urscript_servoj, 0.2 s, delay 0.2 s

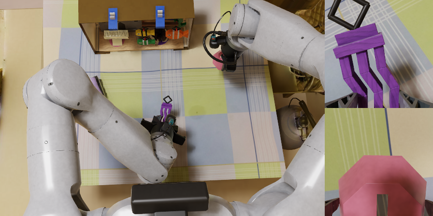R joints 15 -55 -49 -80 54 30 44, 460 -205 133, 1 7 -100, 99 -16 0, 65. L joints 5 -83 49 -122 -117 -26 75, 281 -4 73, 60 -11 -79, -41 -89 -18, 30. Camera 91 11 1116, 22 -1 -98, -5 -100 0
servoj([0.2579, -0.9591, -0.8503, -1.4005, 0.9392, 0.5163, 0.7759]) # right
rq_move(54) # right
servoj([0.0851, -1.4545, 0.8613, -2.1350, -2.0501, -0.4511, 1.3080]) # left
rq_move(162) # left

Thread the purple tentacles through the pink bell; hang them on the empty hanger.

servoj([0.2769, -0.9630, -0.8218, -1.4458, 0.9760, 0.5725, 0.7503]) # right
rq_move(86) # right
servoj([0.0644, -1.5057, 0.9224, -2.1201, -1.9876, -0.5249, 1.3290]) # left
rq_move(255) # left
